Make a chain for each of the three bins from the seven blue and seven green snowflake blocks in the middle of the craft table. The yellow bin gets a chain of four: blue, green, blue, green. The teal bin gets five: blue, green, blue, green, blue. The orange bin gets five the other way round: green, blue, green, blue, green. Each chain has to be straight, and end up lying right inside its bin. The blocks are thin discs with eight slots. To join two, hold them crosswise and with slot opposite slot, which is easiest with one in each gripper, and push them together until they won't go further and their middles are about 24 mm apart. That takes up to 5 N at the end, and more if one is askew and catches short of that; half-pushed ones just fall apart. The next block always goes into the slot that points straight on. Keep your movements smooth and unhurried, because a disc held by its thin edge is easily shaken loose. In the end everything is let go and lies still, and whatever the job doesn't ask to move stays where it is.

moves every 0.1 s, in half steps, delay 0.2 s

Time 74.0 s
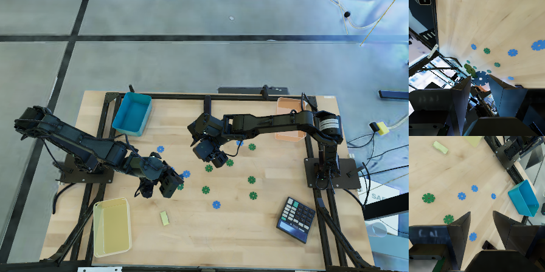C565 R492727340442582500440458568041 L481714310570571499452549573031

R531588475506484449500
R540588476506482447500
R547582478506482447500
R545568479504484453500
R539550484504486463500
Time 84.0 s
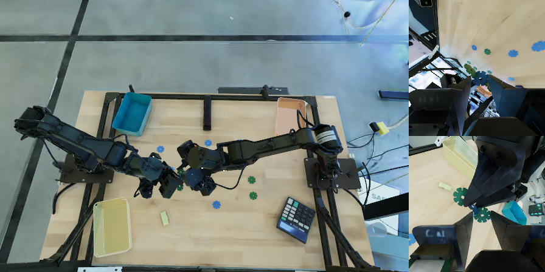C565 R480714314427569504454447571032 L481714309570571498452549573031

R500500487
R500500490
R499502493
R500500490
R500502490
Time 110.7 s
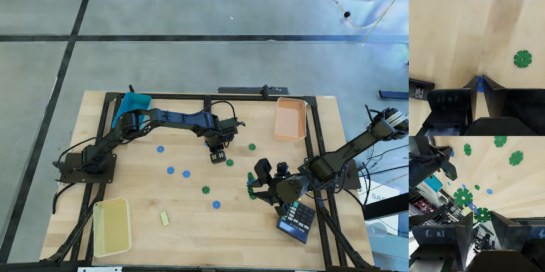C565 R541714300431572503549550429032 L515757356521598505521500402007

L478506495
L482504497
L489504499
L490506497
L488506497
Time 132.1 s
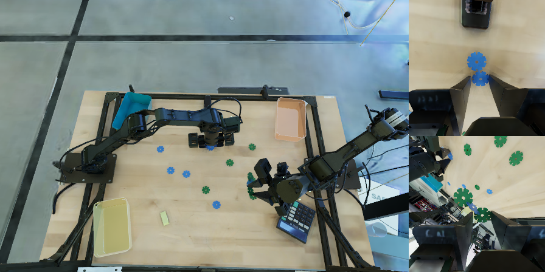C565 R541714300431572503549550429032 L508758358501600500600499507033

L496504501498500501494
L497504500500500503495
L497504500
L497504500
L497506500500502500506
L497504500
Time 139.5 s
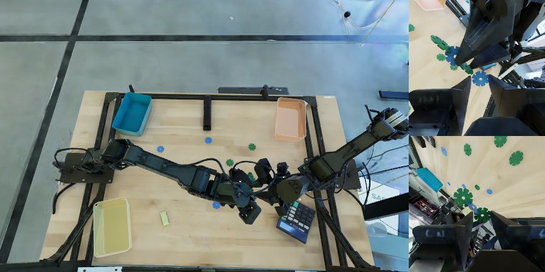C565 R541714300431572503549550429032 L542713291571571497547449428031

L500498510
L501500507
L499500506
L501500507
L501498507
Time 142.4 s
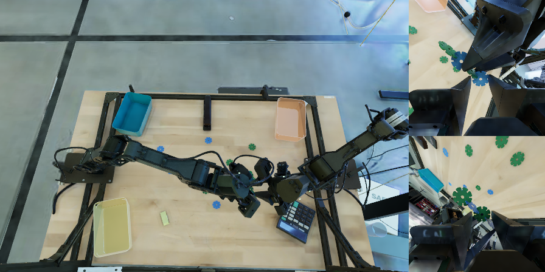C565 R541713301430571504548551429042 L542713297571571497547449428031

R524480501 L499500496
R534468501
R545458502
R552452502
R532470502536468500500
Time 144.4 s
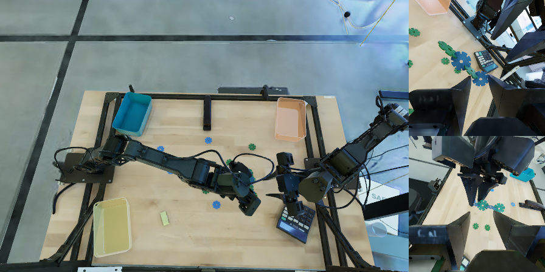C565 R550702299428569503474469591042 L542713296571570497547449428031

R500502503551454500500
R500500503517486499500
hold
hold
hold
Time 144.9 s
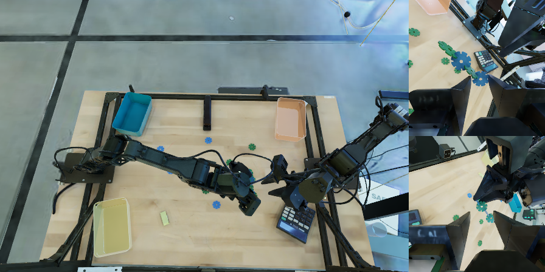C565 R550702299427569503447441561042 L542713296571570497547449428031

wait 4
L489504486500502503500
L458512451497506510500
L415520404492512519500
L365530370490518529500
L320536358490522536500
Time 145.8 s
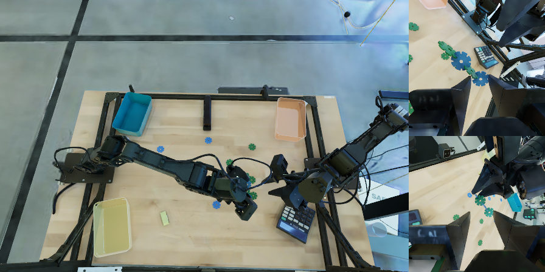C565 R550702299428569503446441561042 L534715287566575493547451427031

L279540362492524542500
L248544384498522545500
L230546422505520547500
L227544462512520547500
L240540501517518543500
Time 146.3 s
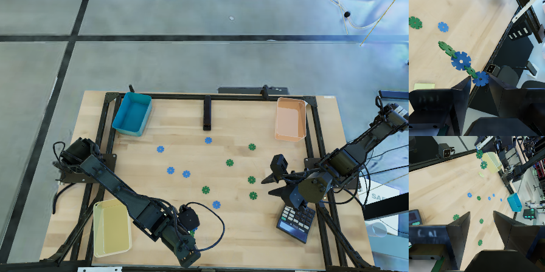C565 R550702299428569503446441561042 L477724256533592480548466419031

L266538534522516537500
L302532556522512528500
L346524564522508521500
L391518556517506515500
L439510536511504507500
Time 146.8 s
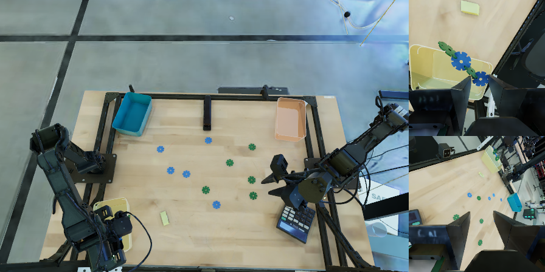C565 R550702299428569503446441561042 L422732264503600495543494410031

L477504516
L497500502
hold
hold
hold
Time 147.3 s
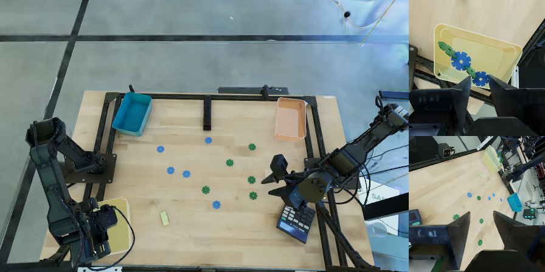C565 R550702299428569503446441561042 L414733268500600500542500409031

hold
L497512502501500504500
L497524505503502510500
L496532508504502512500
L493532508504504512500
L495540504506502513500
L498548501505502516500
L499552498505500516500
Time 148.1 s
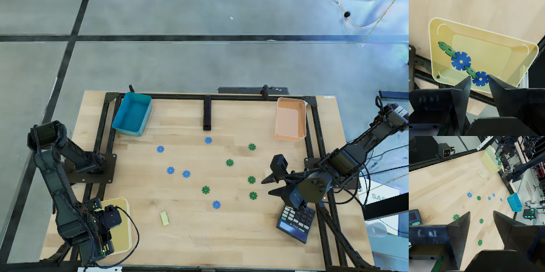C565 R550702299428569503446441561042 L413740270491600503540507409031

L500552497505500516500
L499540498505500509500
L500530500
L500520500
L500514500
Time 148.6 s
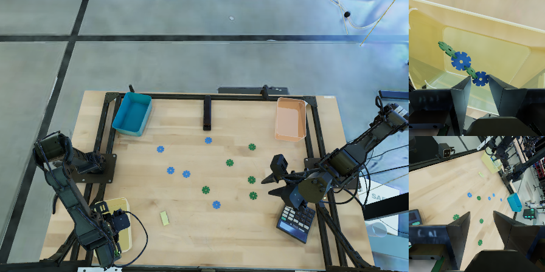C565 R550702299428569503446441561042 L413751270481598507539514409031

L500508503500500500509
L501504502
L500502500500500500514
L500500500501500502509
L500490500
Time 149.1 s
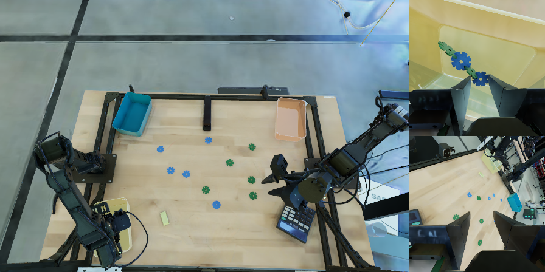C565 R550702299428569503446441561042 L413753270481598507540514409036

L500482500
L500452500496500488500
L498426501490500478500
L500414503489500473500
L500414503490500472500
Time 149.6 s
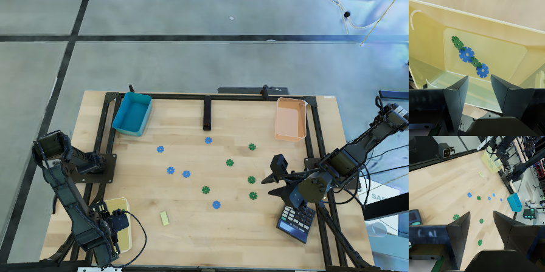C565 R550702299428569503446441561042 L413744270488599504540508409041

L500450503495500484500
L500484500498498494500
hold
hold
hold
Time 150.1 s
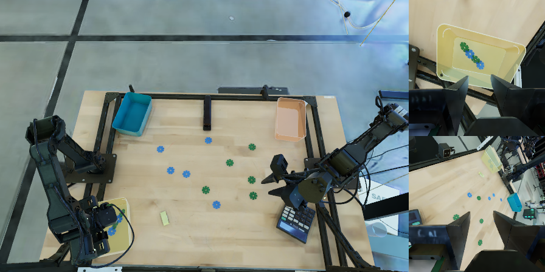C565 R550702299428569503446441561042 L413733270500600500541500409041

hold
R498506504503500498500
R488518517507502492500
R478536533510506484500
R471552554514508476500
R467566570513510469500
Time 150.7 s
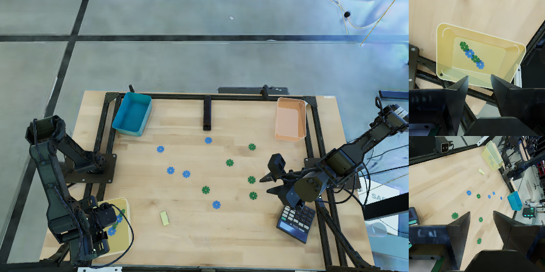C565 R548706302432573507444442559042 L413733270500600500541500409041

R469578589511512463500
R476588604508514458500
R487594612502514455500
R500594615495516455500
R516594613488516459500
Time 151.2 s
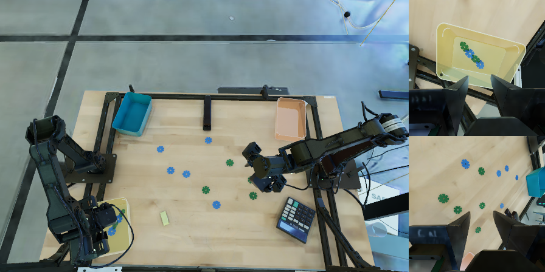C565 R542727326461590520434457562042 L413733270500600500541500409041

R528590606481516464500
R536582597479516468500
R539570581477514475500
R537558562478512482500
R529542543483508488500
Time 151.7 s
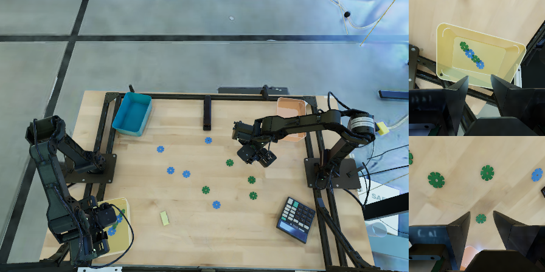C565 R549748351493599508435489576042 L413733270500600500541500409041

R519524523489506493500
R507510509
hold
hold
hold
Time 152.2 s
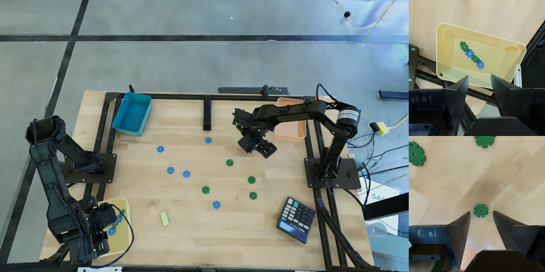C565 R553754357499600500438499579042 L413733270500600500541500409041

hold
L503500498
L512500493500504500500
L526498487497508500500
L541498480496510498500
L552498476496512498500
L566500473496514495500
L578500473496518495500
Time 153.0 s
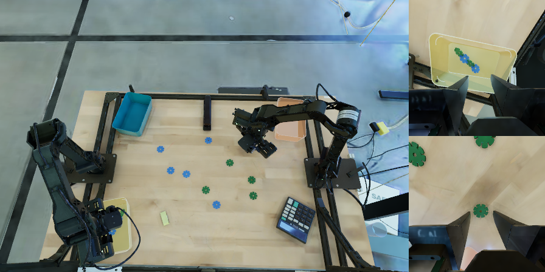C565 R553754357499600500438499579042 L421733266501600498536498407041

L592504478496518495500
L605506480497520493500
L614508486497522493500
L622510495497524493500
L629514507498524491500
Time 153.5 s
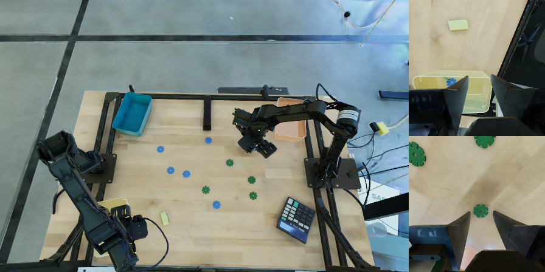C565 R553754357499600500438499579042 L444735261504600494519494402041

L633518519500524490500
L635522528501522489500
L632526540501522489500
L628526551501522489500
L621528559503522488500
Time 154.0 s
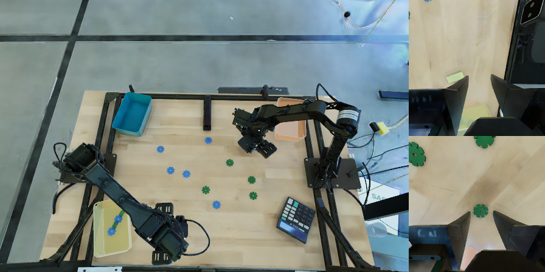C565 R553754357499600500438499579042 L477741267510599492499492400041

L614528565504522489500
L603528568505520491500
L591526568505518491500
L577526567507516492500
L563524562505512493500
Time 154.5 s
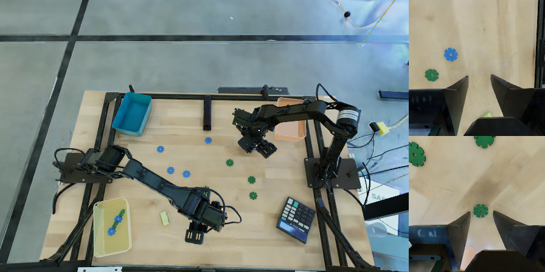C565 R553754357499600500438499579042 L504749283516598493481496402041

L550518552503510495500
L536512538505508496500
L520506522503506498500
L509502508
hold
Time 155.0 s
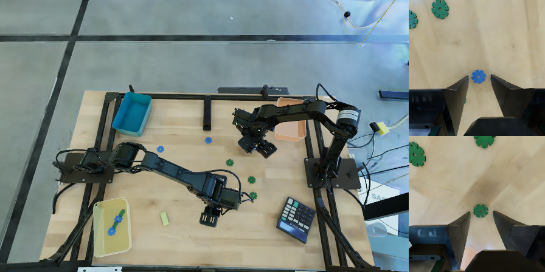C565 R553754357499600500438499579042 L515753295520598495473500404041

hold
hold
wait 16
L505504496500500500468
L511512488500500500468
L511518491500500500480
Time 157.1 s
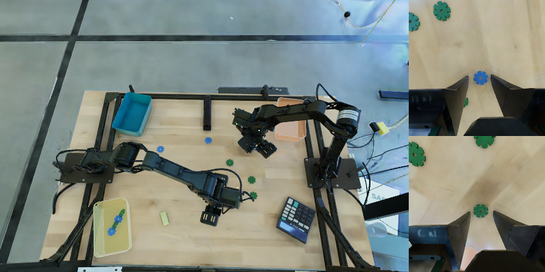C565 R553754357499600500438499579042 L516753295520598495472500404029

L505516496
L500514500
L500510500
L500512500
L502510499
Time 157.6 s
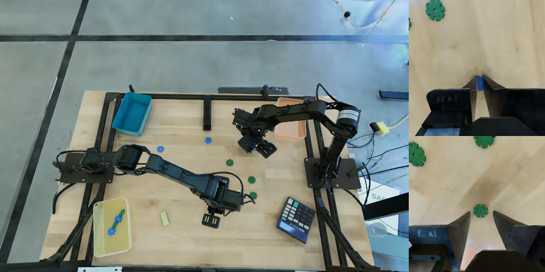C565 R553754357499600500438499579042 L517757293520598494472500404008

L502510499
L502508499
L491508502
L482508507
L476508509
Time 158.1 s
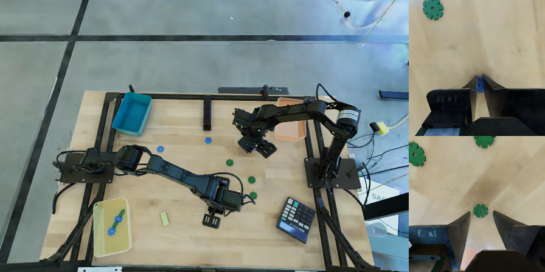C565 R553754357499600500438499579042 L518758293521598494472500404008

L475510507
L475512507
L475508507
L481508505
L481508505
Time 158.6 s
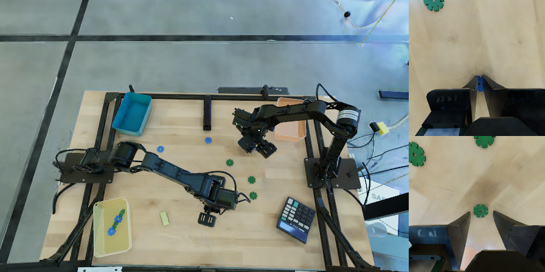C565 R553754357499600500438499579042 L513758295522597494472500404008

L481506505
L481508505
L488506502
L488506502
L488506504
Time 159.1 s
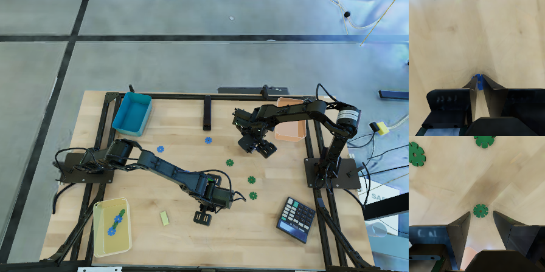C565 R553754357499600500438499579042 L510758296522597494472500404008

L485506504
L485506504
L488506504
L493506503
L494506502
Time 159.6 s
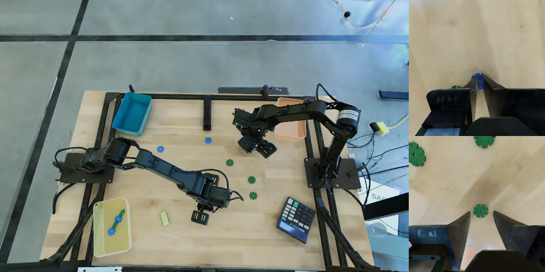C565 R553754357499600500438499579042 L507758296521598494472500404008

L496506501
L498504501
L500500500
L500500500
hold
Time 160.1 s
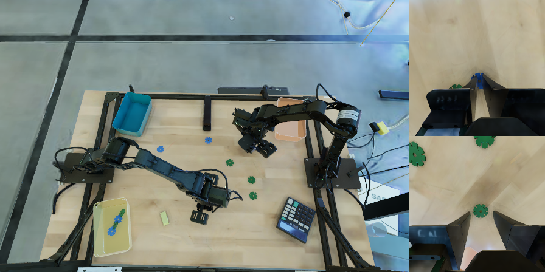C565 R553754357499600500438499579042 L507758296521598494472500404008

hold
hold
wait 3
L500486500499500498535
L498472501500500500535
L500478500500500500523
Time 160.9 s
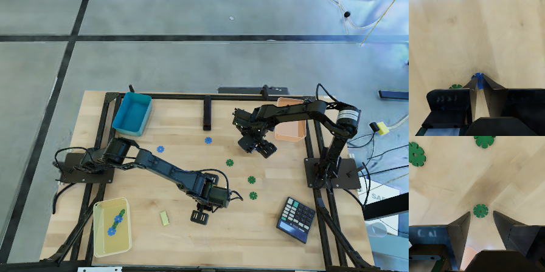C565 R553754357499600500438499579042 L507757297520598494472500404019

L502486499500500497505
L502496499
L502496499
L502496499
L503496500
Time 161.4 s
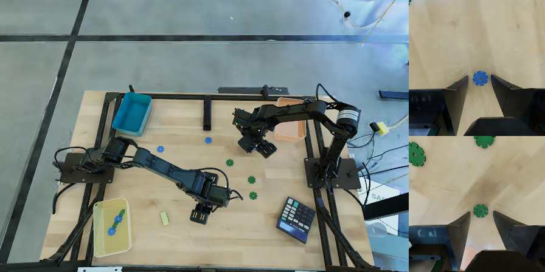C565 R553754357499600500438499579042 L507755297520598494472500404042

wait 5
L500500500501502504500
L496500498506508513500
L494500499509514521500
L490498503513518526500
L485498504511518527500
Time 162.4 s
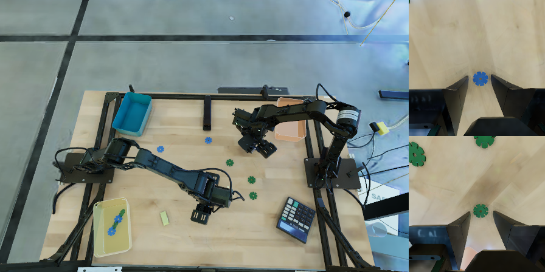C565 R553754357499600500438499579042 L507754296513599497468501405042

L488496502507512518500
L494498502502506509500
hold
hold
hold
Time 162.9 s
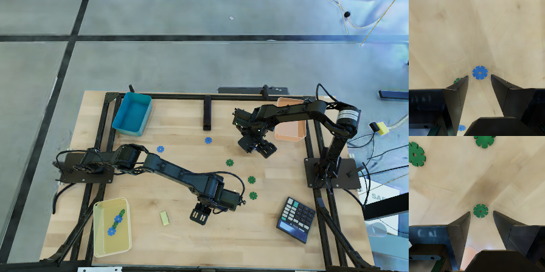C565 R553754357499600500438499579042 L505754297501600501460501409042

hold
R500502497 L502504499
R502508499 L504508499
R502512499 L502514499
R502514499 L502516499
R500514500 L503514498502502499500
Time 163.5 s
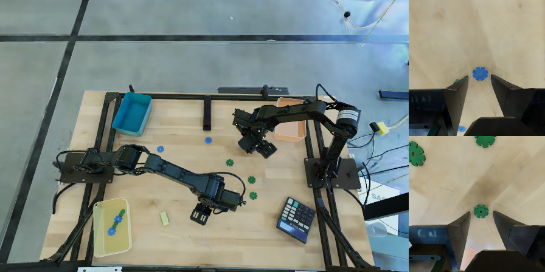C565 R553755357499600500438499579042 L505755297500600501459501409042

R502516499 L503516498
R500516500 L502516499
R502516499 L501516502
R502512499 L500514500
R503510498 L497512500
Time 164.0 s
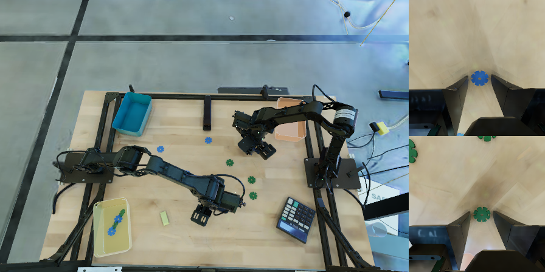C565 R553758357498600500438499579042 L506758296501600501459502409042

R503506498 L497506500
R503502498 L497506502
R503500498500500500489 L497506502500500503490
R503500498500500500489 L497506502500500503490
R502502499499502498493 L497506502501500502493
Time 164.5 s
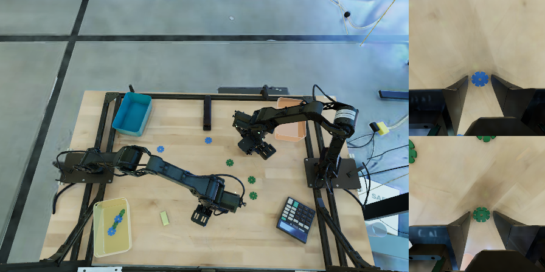C565 R553758357498600500438499579038 L506758296502600500458501409039

L498506504
L497506502
L498506504
R503498500502500499494 L498504504501500502494
R503498500502500499494 L498502504501500502494
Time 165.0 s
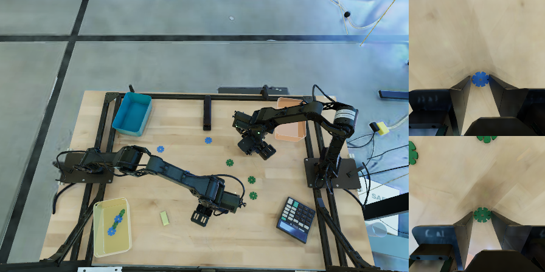C565 R553758357498600500439499579032 L506758296502600500458501409033

R501500502500500500494 L498504504501500502495
R500500500500500500505
L498504501
L498502501501500502506
R500502500
R500506500
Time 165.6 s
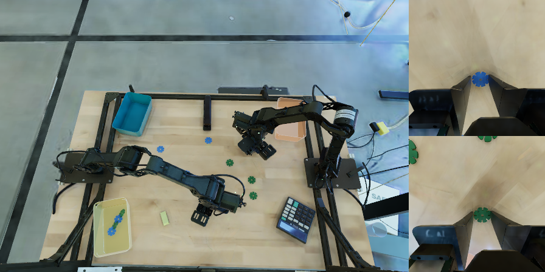C565 R554758356499600500438499579032 L506758296501600501458501409031

R500508500
R500500500 L500500500
R500500500
R498500501
hold
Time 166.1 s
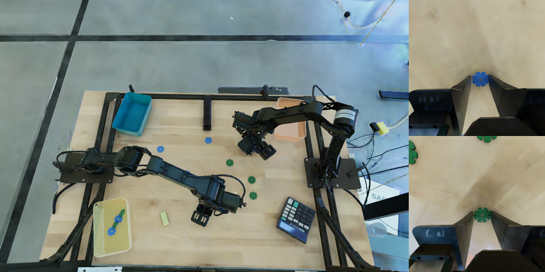C565 R553758357498600500439499579032 L506758296501600501458501409031

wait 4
R500494500 L500494500
R500486500 L500488500
R493482495502500512500 L500482503494488492500
R485482491502498522500 L499480506486474483500
R473476483503496526500 L499472511484468480500
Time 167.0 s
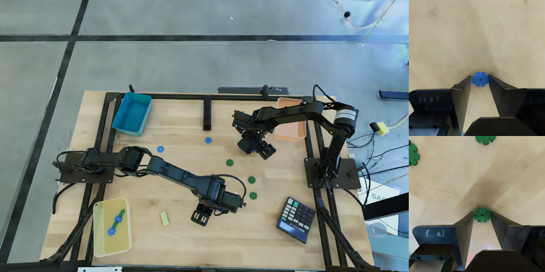C565 R553756357497600500439498579032 L505757297501600501459502409031

R468468477503496526500 L497468515484468480500
R459458471503496526500 L498456520485470478500
R453454466502498524500 L494452525484470480500
R450450466503496526500 L494448528485468481500
R448448467501496527500 L494450528485468481500
